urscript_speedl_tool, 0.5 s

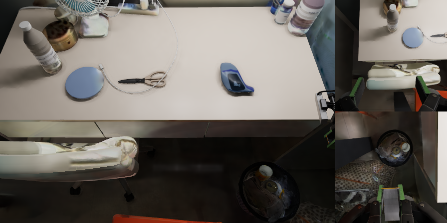R 459 641 238, -5 99 -14, 14 15 98, 28. L -449 301 265, -1 86 50, 100 1 0, 90. Camera 1445, -1 89 46, 100 1 0

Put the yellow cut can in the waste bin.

speedl(in_tool([-0.029, -0.037, 0.093, 0.00, -0.02, -0.10]), a=5) # right
rq_move(213) # right
speedl(in_tool([0.000, 0.000, 0.000, 0.00, 0.00, 0.00]), a=5) # left
rq_move(2) # left
